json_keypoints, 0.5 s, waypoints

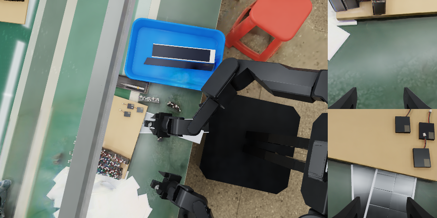R 533 6 70, 64 7 -77, 11 -99 1, 45. L 457 224 105, 63 -12 -77, -18 -98 1, 45. Camera 481 -10 1133, 2 -5 -100, -98 -21 0
{"right": {"points": [456.6, -2.2, 162.6, 529.3, 37.8, 70.1, 536.6, -26.4, 70.6]}, "left": {"points": [381.3, 238.7, 196.7, 451.0, 192.2, 104.9, 462.8, 255.8, 104.4]}}

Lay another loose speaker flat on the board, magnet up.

{"right": {"points": [340.6, 43.7, 94.9, 444.1, 95.6, 49.4, 455.3, 31.3, 48.5]}, "left": {"points": [381.3, 238.5, 196.6, 450.9, 191.9, 104.7, 462.7, 255.6, 104.2]}}
